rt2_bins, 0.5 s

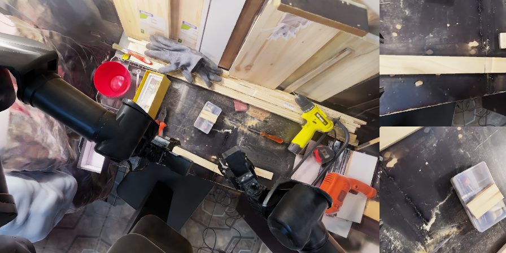R 292 -53 80, 17 31 -93, 93 -37 5, 63. L 188 129 62, 7 -36 -93, -98 -22 1, 49. Camera 291 137 718, 1 0 -100, 61 -79 1

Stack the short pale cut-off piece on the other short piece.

0 108 86 128 110 141 193 127 128 128 128 128 128 128 137
